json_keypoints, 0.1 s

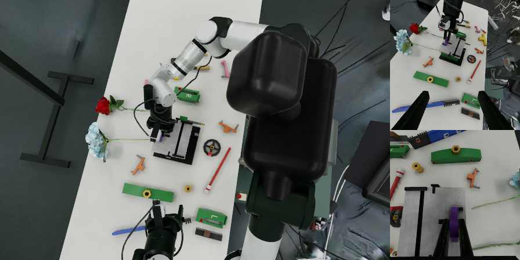R 394 31 146, 0 50 -86, 100 0 -1, 14. L 274 329 321, 10 -66 -75, -94 -30 14, 88. Camera 198 234 1250, 5 -22 -97, -98 -22 0
{"right": {"points": [394.4, -29.3, 250.0, 377.1, 31.1, 146.4, 411.0, 31.0, 146.2]}, "left": {"points": [261.9, 407.8, 411.1, 222.6, 312.8, 329.0, 324.4, 345.1, 313.7]}}

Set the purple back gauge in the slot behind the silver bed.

{"right": {"points": [398.7, -29.1, 251.0, 389.4, 31.4, 147.3, 409.4, 31.3, 147.3]}}
